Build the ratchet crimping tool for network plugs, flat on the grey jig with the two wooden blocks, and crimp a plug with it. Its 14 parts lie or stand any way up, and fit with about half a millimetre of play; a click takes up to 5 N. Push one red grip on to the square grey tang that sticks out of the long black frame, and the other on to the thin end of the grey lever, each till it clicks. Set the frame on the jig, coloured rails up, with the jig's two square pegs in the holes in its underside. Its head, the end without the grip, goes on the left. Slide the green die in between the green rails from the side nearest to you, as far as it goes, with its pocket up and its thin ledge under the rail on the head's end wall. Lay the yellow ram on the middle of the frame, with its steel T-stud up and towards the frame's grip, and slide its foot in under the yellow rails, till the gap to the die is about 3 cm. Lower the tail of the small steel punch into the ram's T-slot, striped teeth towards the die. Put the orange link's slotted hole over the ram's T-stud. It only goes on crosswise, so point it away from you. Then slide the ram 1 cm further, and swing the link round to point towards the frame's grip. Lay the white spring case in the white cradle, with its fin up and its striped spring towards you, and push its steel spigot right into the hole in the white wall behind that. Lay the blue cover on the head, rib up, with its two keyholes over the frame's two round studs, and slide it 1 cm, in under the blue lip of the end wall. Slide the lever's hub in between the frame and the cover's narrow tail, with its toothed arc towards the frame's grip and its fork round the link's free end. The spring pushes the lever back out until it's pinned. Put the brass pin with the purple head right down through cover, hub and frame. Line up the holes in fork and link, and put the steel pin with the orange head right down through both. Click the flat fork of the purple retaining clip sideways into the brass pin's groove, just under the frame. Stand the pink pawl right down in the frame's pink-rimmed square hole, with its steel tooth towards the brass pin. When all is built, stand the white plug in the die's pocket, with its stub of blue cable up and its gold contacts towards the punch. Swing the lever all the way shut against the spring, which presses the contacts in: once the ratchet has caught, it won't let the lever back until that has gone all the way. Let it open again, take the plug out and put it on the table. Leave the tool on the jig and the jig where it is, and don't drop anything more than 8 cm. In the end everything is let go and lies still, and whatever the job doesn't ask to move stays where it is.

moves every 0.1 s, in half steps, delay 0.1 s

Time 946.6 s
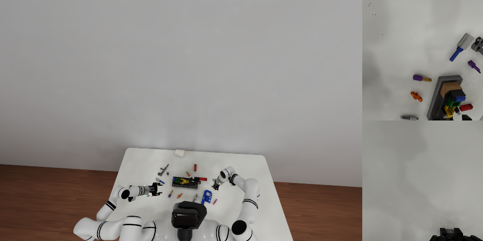C549 R567828350490599502483500401015e598716311 L465791333565572525503464593042e389725263

R446446503496518511490 L548498498528518498494
R441456499494522511490 L542498499524514498500
R445468499493518509490 L534498499520512499500
R443468499493518509490 L535498501520512501500
